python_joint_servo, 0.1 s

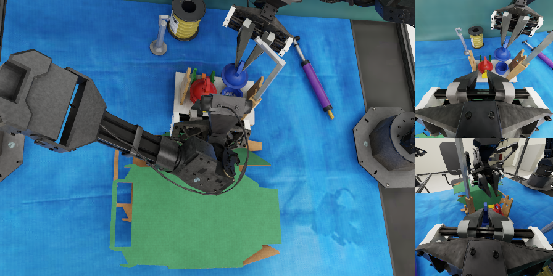R joints -48 37 3 68 98 -133, 159 -73 134, -87 45 -20, 46 89 0, 6. L joints -14 32 0 58 82 -121, 62 9 119, 85 -5 -52, -8 -100 -3, 18. Camera -249 189 892, 29 -22 -93, -5 -98 21
right.servo_j([-0.839, 0.643, 0.053, 1.180, 1.708, -2.328])
right.gripper.move(0.006)
left.servo_j([-0.245, 0.565, -0.005, 1.014, 1.432, -2.107])
left.gripper.move(0.018)

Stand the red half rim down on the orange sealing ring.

right.servo_j([-0.781, 0.724, -0.106, 1.092, 1.838, -2.307])
right.gripper.move(0.000)
left.servo_j([-0.231, 0.380, 0.245, 1.015, 1.227, -1.967])
left.gripper.move(0.019)
